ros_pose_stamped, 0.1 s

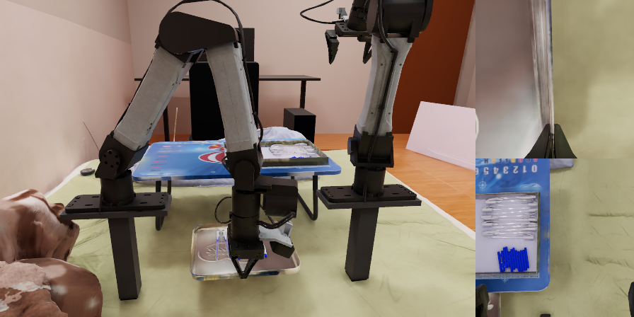R 275 -319 307, 45 -1 -89, -1 -100 0, 98. L -67 14 -130, 0 2 -100, -100 0 0, 2. Camera -620 75 295, 95 -8 -30, -9 -100 0
right_pose: {position: {x: 0.2746, y: -0.3186, z: 0.3069}, orientation: {x: 0.973, y: -0.002, z: 0.232, w: 0.002}}
right_gripper: {position: 0.0982}
left_pose: {position: {x: -0.0670, y: 0.0141, z: -0.1301}, orientation: {x: -0.708, y: 0.706, z: 0.007, w: 0.007}}
left_gripper: {position: 0.0023}

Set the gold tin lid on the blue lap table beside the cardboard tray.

left_pose: {position: {x: -0.0655, y: 0.0134, z: -0.0789}, orientation: {x: -0.710, y: 0.704, z: 0.004, w: 0.011}}
left_gripper: {position: 0.0000}
